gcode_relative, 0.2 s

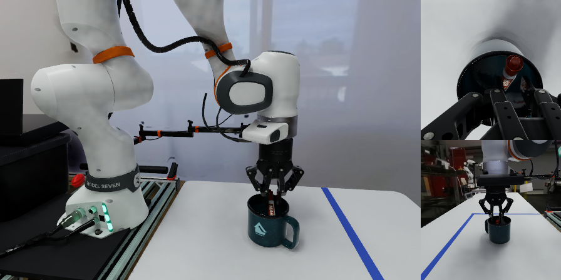R 392 34 97, 0 -1 -100, 99 12 0, 26. Camera 323 -492 418, -15 94 -30, 99 15 -3

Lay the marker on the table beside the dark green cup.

G91 G1 X0.2 Y0.2 Z-5.2 A0.0 B0.0 C0.0 S27.0
